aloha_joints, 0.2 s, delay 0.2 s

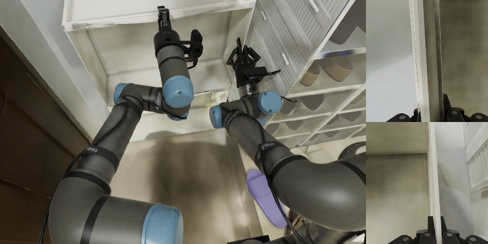R joints -83 -105 -109 -124 -84 179, 733 -330 617, 92 -2 39, -1 -100 -2, 7. L joints -109 -113 -88 23 110 92, 723 -43 785, 100 0 2, 2 3 -100, 13. Camera 80 -1 1262, 47 -8 -88, -17 -99 0
[-1.903, -1.967, -1.536, 0.401, 1.924, 1.609, 0.15, -1.457, -1.839, -1.907, -2.159, -1.463, 3.117, 0.08]

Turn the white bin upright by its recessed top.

[-1.901, -1.970, -1.543, 0.418, 1.922, 1.609, 0.00, -1.458, -1.851, -1.913, -2.147, -1.463, 3.118, 0.00]
